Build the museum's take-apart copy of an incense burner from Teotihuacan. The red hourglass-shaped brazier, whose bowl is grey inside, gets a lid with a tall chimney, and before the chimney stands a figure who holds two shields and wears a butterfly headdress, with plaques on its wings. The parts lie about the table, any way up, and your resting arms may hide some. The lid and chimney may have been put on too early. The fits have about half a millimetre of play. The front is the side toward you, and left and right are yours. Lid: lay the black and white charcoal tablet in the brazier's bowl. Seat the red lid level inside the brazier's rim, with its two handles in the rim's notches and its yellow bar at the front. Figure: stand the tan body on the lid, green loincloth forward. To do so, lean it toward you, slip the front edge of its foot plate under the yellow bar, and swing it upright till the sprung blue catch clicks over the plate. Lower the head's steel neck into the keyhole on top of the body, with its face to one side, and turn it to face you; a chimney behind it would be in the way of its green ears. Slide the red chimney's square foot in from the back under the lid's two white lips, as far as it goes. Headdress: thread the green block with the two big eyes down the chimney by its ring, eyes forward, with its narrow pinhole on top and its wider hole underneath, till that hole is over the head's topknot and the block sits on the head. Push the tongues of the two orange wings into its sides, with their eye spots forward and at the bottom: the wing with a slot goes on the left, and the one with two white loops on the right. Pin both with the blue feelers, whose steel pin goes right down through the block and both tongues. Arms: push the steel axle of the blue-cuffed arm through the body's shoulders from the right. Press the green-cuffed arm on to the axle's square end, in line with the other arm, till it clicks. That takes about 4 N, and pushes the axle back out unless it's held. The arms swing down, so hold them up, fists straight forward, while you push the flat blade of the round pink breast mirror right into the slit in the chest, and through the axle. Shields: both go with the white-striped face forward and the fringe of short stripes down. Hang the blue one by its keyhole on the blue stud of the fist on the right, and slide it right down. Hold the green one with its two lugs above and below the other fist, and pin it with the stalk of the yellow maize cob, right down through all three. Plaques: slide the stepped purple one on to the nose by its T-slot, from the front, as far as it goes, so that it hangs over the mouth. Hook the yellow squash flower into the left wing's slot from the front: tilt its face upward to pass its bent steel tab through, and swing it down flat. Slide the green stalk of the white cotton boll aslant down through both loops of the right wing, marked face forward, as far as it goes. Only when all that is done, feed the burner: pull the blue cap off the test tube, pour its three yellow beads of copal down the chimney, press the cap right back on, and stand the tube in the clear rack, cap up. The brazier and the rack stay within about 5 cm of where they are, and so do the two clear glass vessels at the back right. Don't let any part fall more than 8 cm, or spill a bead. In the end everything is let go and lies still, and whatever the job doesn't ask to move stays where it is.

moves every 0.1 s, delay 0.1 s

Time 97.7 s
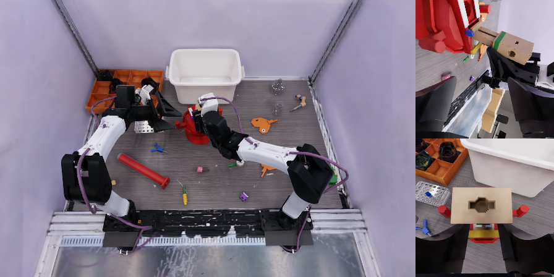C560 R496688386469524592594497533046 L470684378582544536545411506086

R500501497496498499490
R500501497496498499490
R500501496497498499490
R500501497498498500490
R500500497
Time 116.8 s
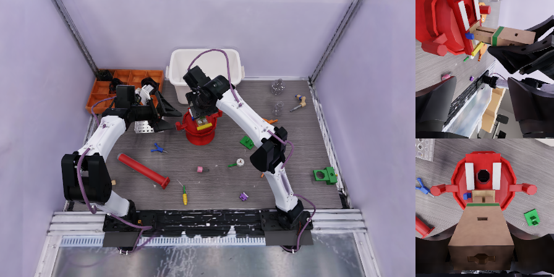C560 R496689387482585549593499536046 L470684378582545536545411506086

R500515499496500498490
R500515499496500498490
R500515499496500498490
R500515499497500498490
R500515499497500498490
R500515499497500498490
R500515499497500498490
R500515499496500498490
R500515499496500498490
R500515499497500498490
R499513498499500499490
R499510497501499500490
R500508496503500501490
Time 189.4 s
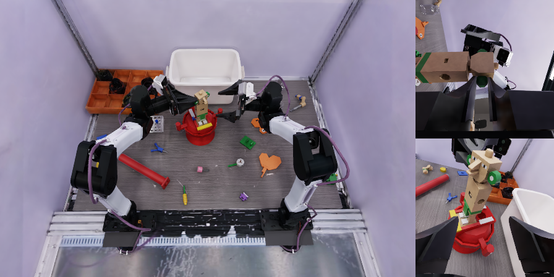C560 R511676392401494510511468594086 L490665387593500537500400500018

L498501503498521501490
L497501503498520501490
L498501502498514501490
L498501501498508501490
L498501500498503501490
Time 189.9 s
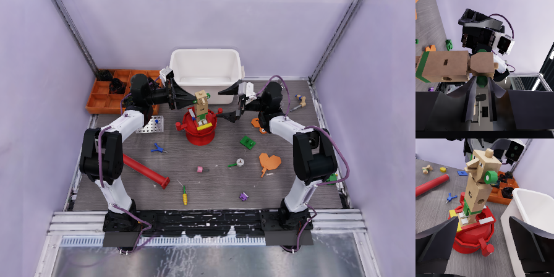C560 R511676392401494510511468594086 L490665387598500518500400500018

L498501501
L498501501
L498501501
L498501501
L498501501
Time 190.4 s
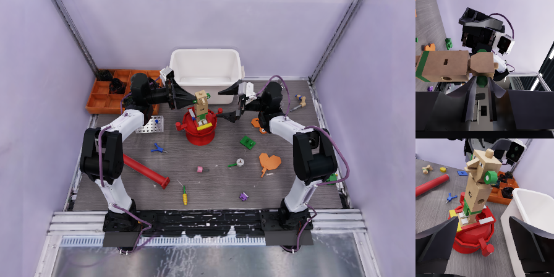C560 R511676392401494510511468594086 L489665387599501517501400502018

hold
hold
hold
hold
L500501500500500500514
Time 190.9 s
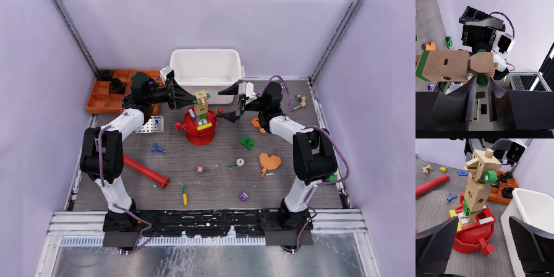C560 R511676392401494510511468594086 L489665387599501516501400502018

L500501500500500500509
L500501500500500500508
L500496500
L500496500
L500496500
L500496500
L500496500
L494496497502501500500
L488496493
L478498492501501500500
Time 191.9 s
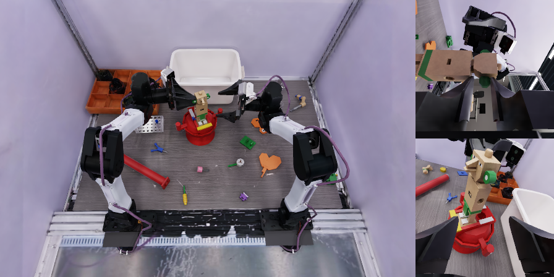C560 R511676392401494510511468594086 L489666387599502515501400504028

L469499490499501500500
L463513496489491504531
L459526502479481507531
L465541497469473513522
L472549490464469517500
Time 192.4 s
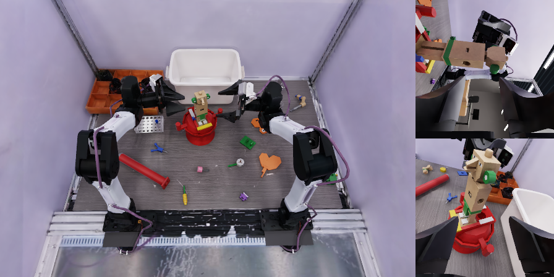C560 R511676392401494510511468594086 L477672389597508524504401517057

L480557479462470524500
L482564473461471529500
L482568462461475535500
L481570451461479539500
L475565438463485542500
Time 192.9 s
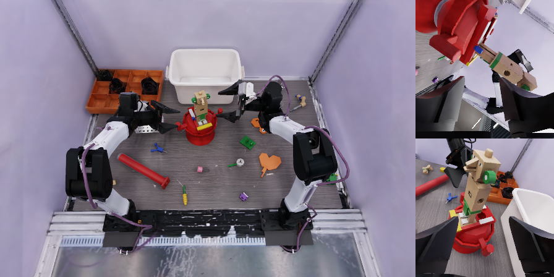C560 R511676392401494510511468594086 L470696381572556541520427565058

L467559430465489543500
L458549422468493544500
L452540417470496543500
L447528414472500543500
L444520414473503542500
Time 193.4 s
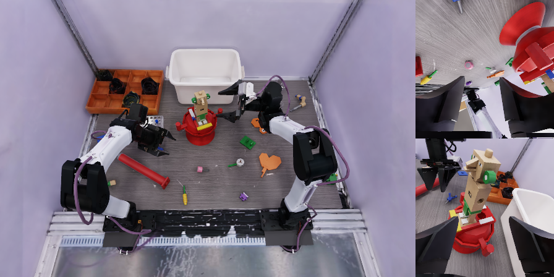C560 R511676392401494510511468594086 L459713357532593517541470586058

L455514435483504533500
L468510457492504525500
L478515469494503516500
L484520474494502511500
L488517480494500507500
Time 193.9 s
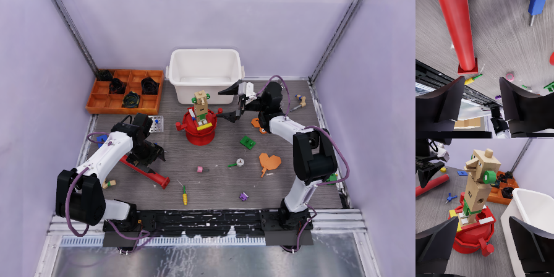C560 R511676392401494510511468594086 L448718341505600502551495586058

L492511487497499505500
L495503495500499503500
L496502496
L497502496
L497501496
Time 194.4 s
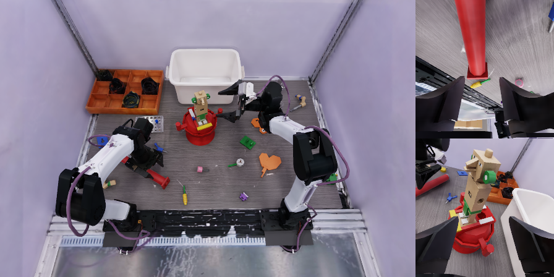C560 R511676392401494510511468594086 L447721338503600499551499586058

L497500497
L498499499
hold
hold
hold
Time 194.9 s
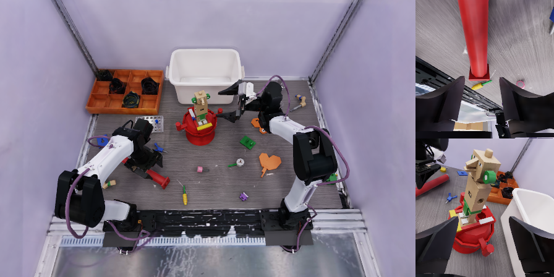C560 R511676392401494510511468594086 L446721338501600500551499586058

hold
L501509496499500502491
L502517493499501503491
L502523493499501503493
L502522497501500503500
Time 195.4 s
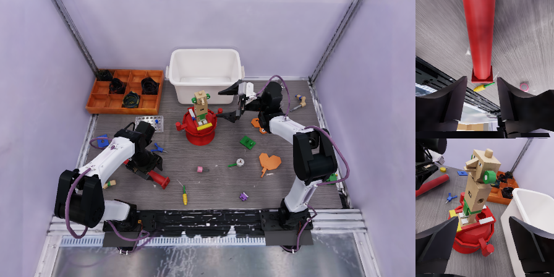C560 R511676392401494510511468594086 L446725334499600497552503585050

L502519503502499502500
L502514505
L501513506
L500512506
L500513504
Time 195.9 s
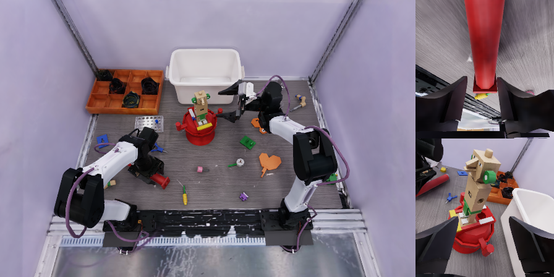C560 R511676392401494510511468594086 L447730334497600499551502586049

L499512504
L499512504
L499513504
L499511504
L499508504
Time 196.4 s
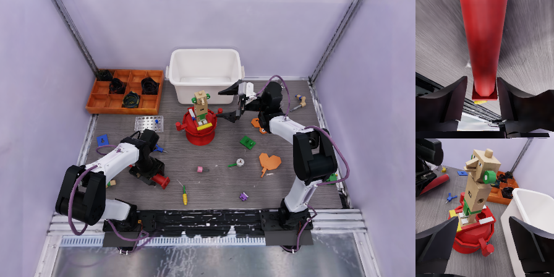C560 R511676392401494510511468594086 L447733334497600499551502586049

L500505504
L500504503
L499504502
L499503502
L499502501
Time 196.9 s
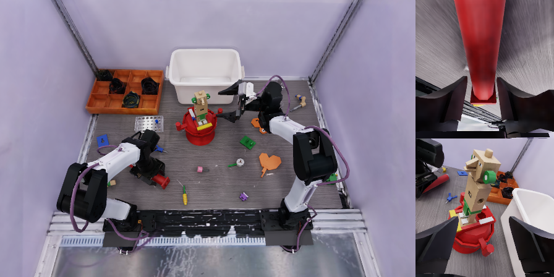C560 R511676392401494510511468594086 L447734335497600499551502586049

hold
hold
hold
hold
L500500500500500500468
L500499500500500500468
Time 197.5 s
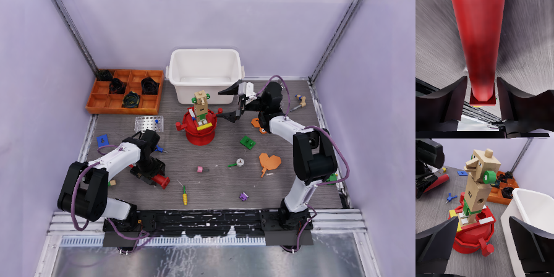C560 R511676392401494510511468594086 L447735335497600499551502586040

L500499500500500500478
L500499500500500500484
L500499499500500500484
L500499499500500500484
L500499500
L500499500
L500492499
L499485499
L500474499
L500463502
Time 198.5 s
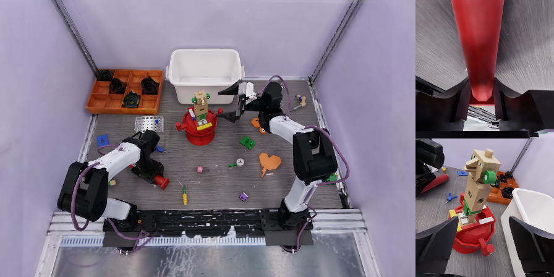C560 R511676392401494510511468594086 L446734334496600497551504586034

L502460506
L502464504
L500476500
L500485498
L501489500
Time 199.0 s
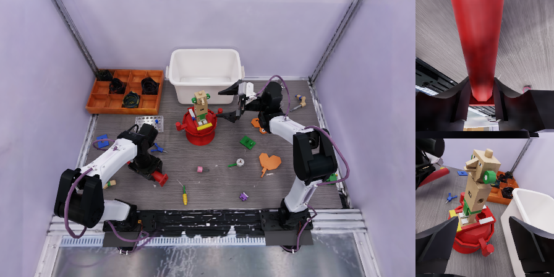C560 R511676392401494510511468594086 L446725334496600497551504586034

L502490503
L502490505503500499490
L503490506503500499490
L503491506503500499490
L502494504
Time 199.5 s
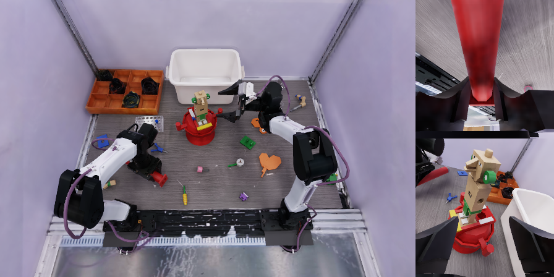C560 R511676392401494510511468594086 L446723335496600498551503586034

L501498501
hold
hold
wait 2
R503516507489505497500 L512497513506507491490
R506532514478510494500 L525493525511515483490
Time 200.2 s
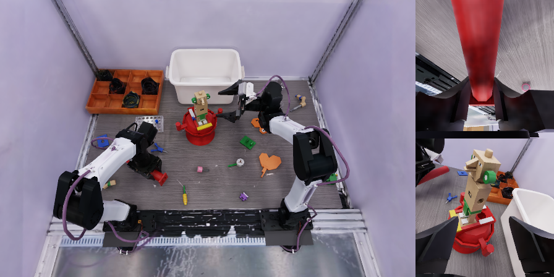C560 R511677392401494510511468594086 L447722335497600499552503586034

R510544520471513491500 L536484543520524474490
R514549526469516489500 L543475557528530468490
R513539526476513491500 L541466566535534468490
R511532521483510493500 L539461569540537470490
R507523513490506495500 L534455567544538474490
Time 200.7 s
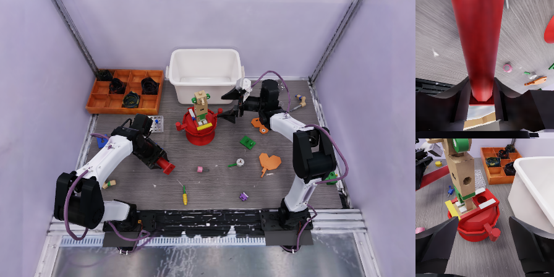C560 R514687397403506523522494597086 L456716348525595517567470569034

R504514508495504497500 L530452566547538477490
R502508507498502498500 L523449562549537481490
R502506507 L518447559550535484490
R501505507 L514449552548531488490
R501504507 L512451546546528490490
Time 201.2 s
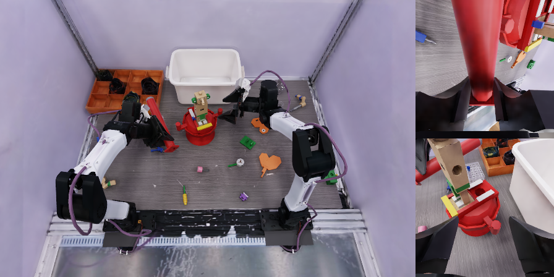C560 R515691398404510525525501597086 L462700368556570543572432516034

R501504506 L512454543544526493490
R502504503 L512455542543524495490
R501502501 L513459544542522496490
L514461544542521497490
L517466543539520497490
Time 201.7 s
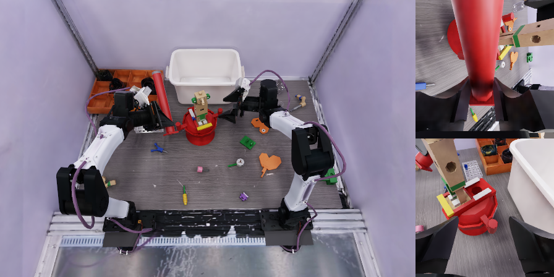C560 R516692399404511526526500596086 L464690380569550552568431475034

L518469540537518498490
L520467540538518498490
L522465540541518499490
L526465542543519499490
L530467542545521499490
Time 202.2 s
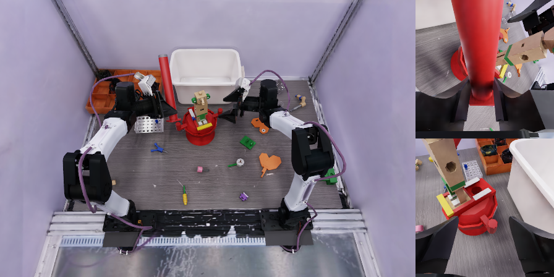C560 R516692399404511526526500596086 L468685394576533555563443447034

L534470539545521499490
L534471537546521500490
L533473532546520500490
L533473529546519500490
L531477523543518500490
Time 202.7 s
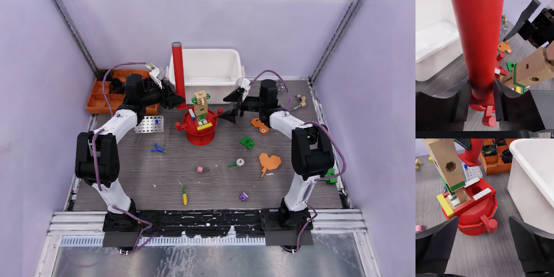C560 R516692399404511526526500596086 L477683408586515549551468420034

L530482519540516500490
L526487513533513499490
L522491509527511499490
L516494504521509499490
L511495501518507499490
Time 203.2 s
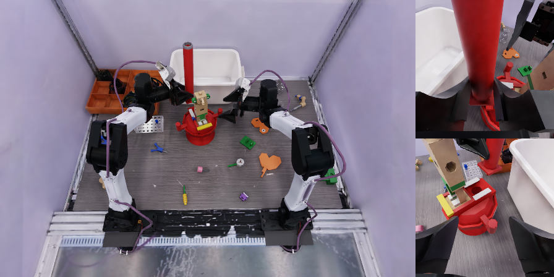C560 R516692399404511526526500596086 L485685413591504542542489410034

L509497498515506499490
L508500496513505499490
L508506495510505499490
L508512493507505500490
L507514493506505500490
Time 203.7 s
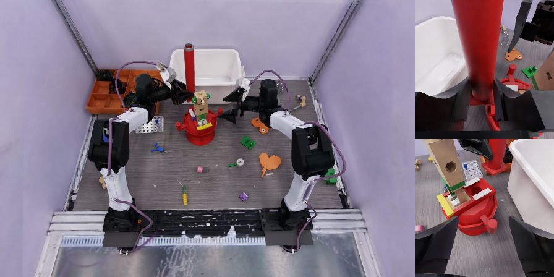C560 R516692399404511526526500596086 L485684414591500541541495409034

L507512492505504500490
L507508493506504500490
L506506493506504500490
L506505494506504500490
L506505494506504500490
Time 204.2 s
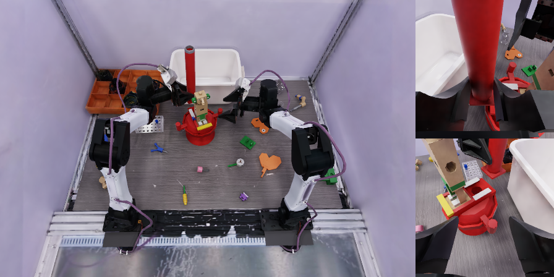C560 R516692399404511526526500596086 L486686414592501540540495409034

L505504495506504500490
L504502496505503500490
L502498498504502499490
L500495500503501499490
L500496501
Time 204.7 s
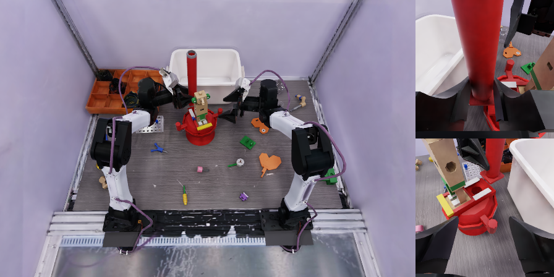C560 R516692399404511526526500596086 L487688412593499537537499407034

hold
hold
L499501501
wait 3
L498502502
L498504502498499501490
L497505502497499501490
L496506503497499502490
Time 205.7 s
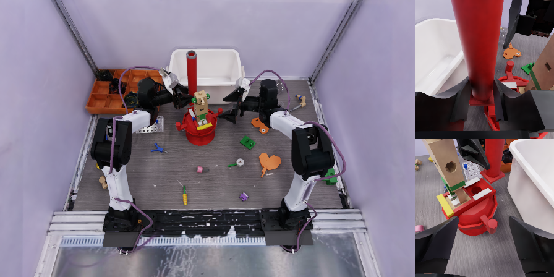C560 R516692399404511526526500596086 L487688412593498536536499407034

L496506503497499502490
L497506503497499502490
L498504503
L498502503
L498500503
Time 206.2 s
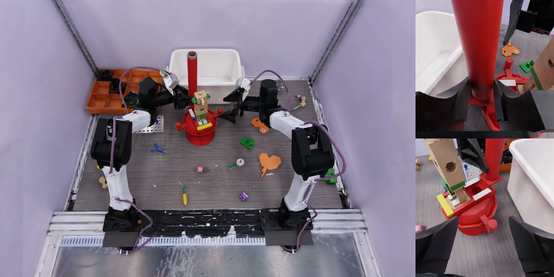C560 R516692399404511526526500596086 L487690412593501536536495407034

L498499503
L498498504
L497498504
L498498503
L499497503
L500496503
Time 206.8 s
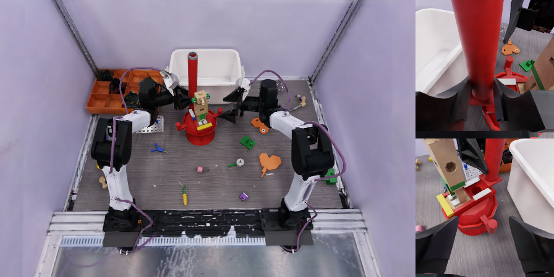C560 R516692399404511526526500596086 L487691412593502536536496407034

L500496502
L500497502
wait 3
L500500500502500499490
L500499499
L500499499504500499490
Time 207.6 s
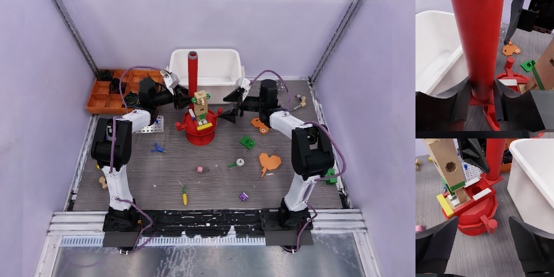C560 R516692400404511526526500596086 L487690412593501536536497407034

L500499499504500498490
L500500498503500498490
L500503497
L500505496
L500506496
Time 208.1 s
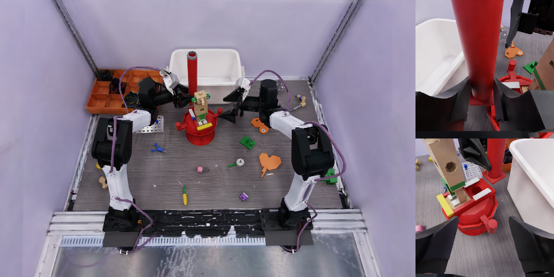C560 R516692400404511526526500596086 L487688413593498536536503407034

L500507496497500500490
L500508496497500500490
L499507497497500500490
L500504498
hold
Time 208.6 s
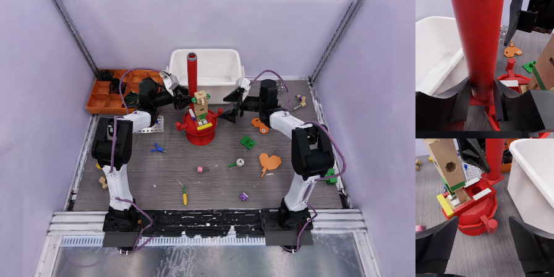C560 R516692400404511526526500596086 L487690412593499536536500407034

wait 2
L499501500
L499502501
L499503501
L499503501
L499503500
L499503500
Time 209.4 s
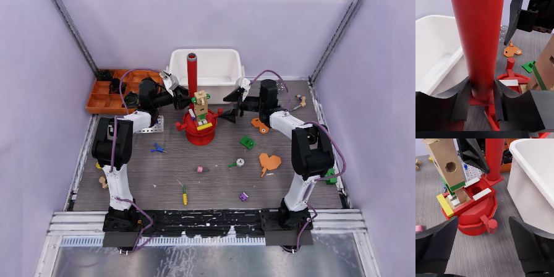C560 R516692400404511526526500596086 L487690412593499536536500407034

L499503500
L499502501
L499502501
hold
L500502500
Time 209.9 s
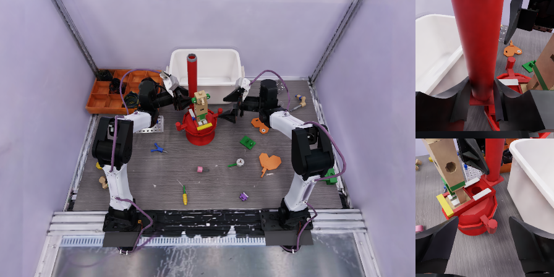C560 R516692400404511526526500596086 L487691412593499536536500407034

L500503500
L501504499
L501504499
L501503499
hold
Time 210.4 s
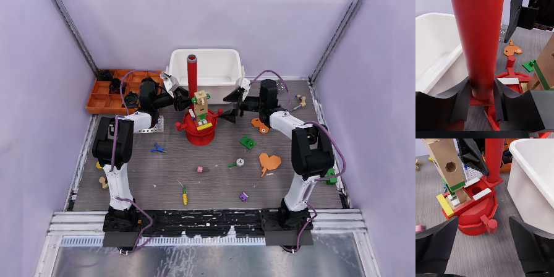C560 R516692400404511526526500596086 L487692412593499536536500407034

hold
hold
L499502499500499498490
L497505499501497497490
L498504496501497497490
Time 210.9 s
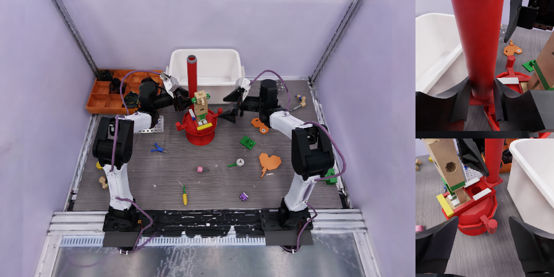C560 R516692400404511526526500596086 L487693411593498536536500407034

L501501495501498498490
L503499495
L503499495
L503499494
L504499492
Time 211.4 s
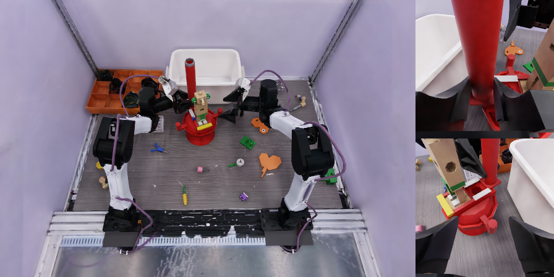C560 R516692400404511526526500596086 L487693411592495538538502408034

L505499491
L505500491497500500490
L505500491496501500490
L505500491496502500490
L506500491496502501490
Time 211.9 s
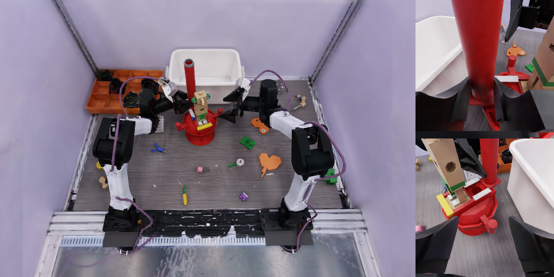C560 R516692400404511526526500596086 L486693411591493540541503409034

L506500491496502501490
L506500492496502501490
L506500492496503501490
L506500492497503501490
L506500491497504501490
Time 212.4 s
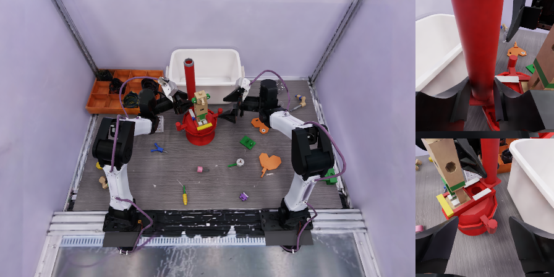C560 R516692400404511526526500596086 L486693411590495542543501409034

L506499491498504500490
L505499492499504500490
L505499492499504499490
L505499492499504499490
L505499493499504499490
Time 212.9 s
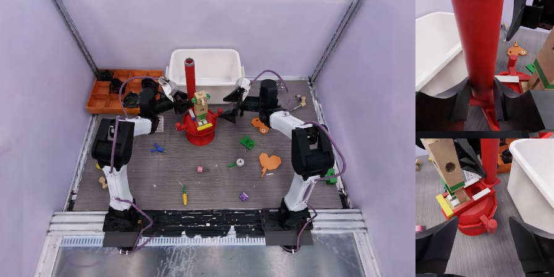C560 R516692400404511526526500596086 L486693410590496543543500410034

L505499494499504499490
L505499494499504499490
L505499494499504499490
L505499494499504499490
L505499494499504499490
L505499494499504499490
L505499494499504499490
L505499494499504499490
L505499494499504499490
L503499497499503499490
L500498500
L499498503499502500490
L498497505
L497497507499501500490
L496496509
L498497507
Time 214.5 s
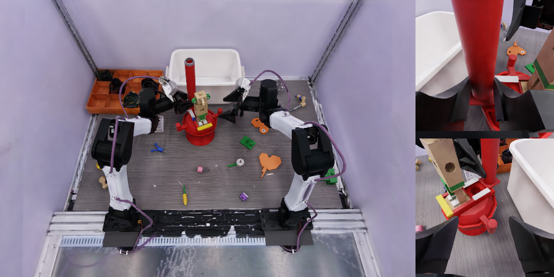C560 R516692400404511526526500596086 L486693410590496542542499409034

L500498504
L501498503
L501499501
L502499500
L502499498
L503499496
L503499495
L504499493
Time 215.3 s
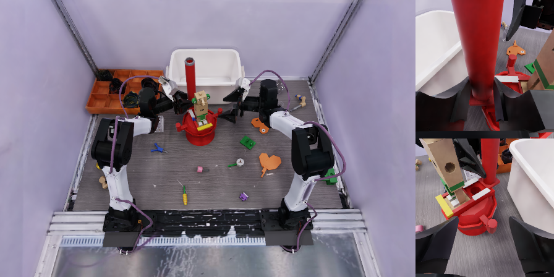C560 R516692400404511526526500596086 L486693410590497543543499410034

L506499493
L506499492
L507499491
L508499492
L508499493
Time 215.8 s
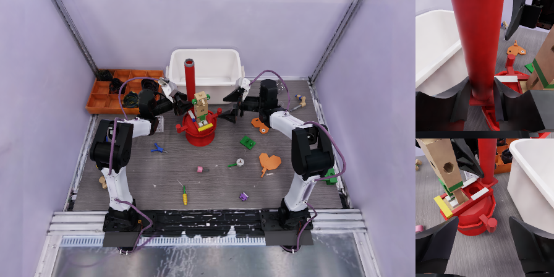C560 R516692400404511526526500596086 L486693409590497544544500410034

L506499496
L506498496
L506499496
L507499496
L506499496
L506499496
L506499496
L506499496
L506499496
L506499496
L506499496
L503498499500501499490
L499498502500500498490
L498497504
L496497506500498498490
L494497508500497498490
L492496510500496497490
L494497508500497497490
L495498506500497497490
L496498504501497497490
L497499503501497498490
